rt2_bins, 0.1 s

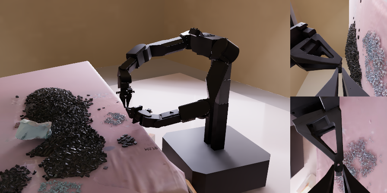R 550 15 97, 7 35 -94, 100 0 7, 14. L 548 41 85, 41 -90 11, 9 -9 -99, 6. Camera 1043 1681 791, -33 -88 -34, -94 35 0

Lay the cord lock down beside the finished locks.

0 128 128 128 128 128 128 255 128 130 128 128 127 128 194
